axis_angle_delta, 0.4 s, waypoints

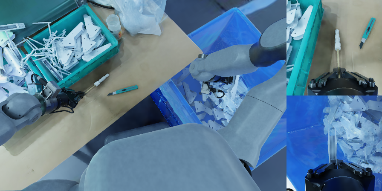R 295 -532 -84, -12 -71 -69, 50 56 -66, 2. L 375 176 23, 28 -45 -85, -85 -52 0, 4. Camera 109 -25 857, 23 -6 -97, -23 -97 0

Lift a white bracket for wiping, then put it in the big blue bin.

right position: -8.0 -8.2 -10.5; rotation: -0.53 0.78 0.34 14.1; gripper: 0.0
left position: 0.0 0.0 0.0; rotation: 0.34 -0.84 0.43 0.1; gripper: 0.0
